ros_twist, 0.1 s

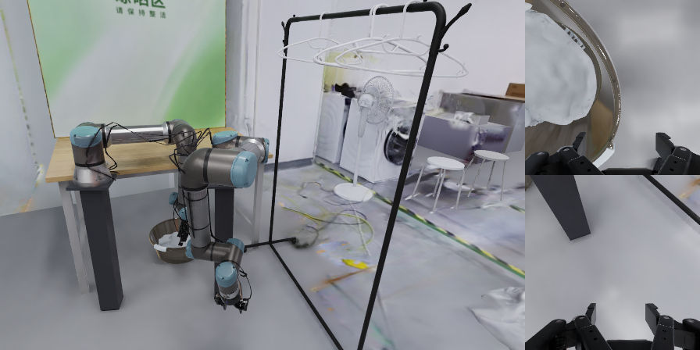R -367 -317 276, 35 -14 -93, -38 -93 0, 66. L 259 -42 203, -6 39 -92, -99 -15 0, 87. Camera -1361 -212 1304, 91 -18 -38, -16 -98 6

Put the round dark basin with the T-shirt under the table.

right_twist: {linear: {x: 0.000, y: 0.000, z: 0.000}, angular: {x: 0.00, y: 0.00, z: 0.00}}
right_gripper: {position: 0.066}
left_twist: {linear: {x: -0.014, y: 0.004, z: 0.022}, angular: {x: 0.00, y: 0.00, z: 0.00}}
left_gripper: {position: 0.088}
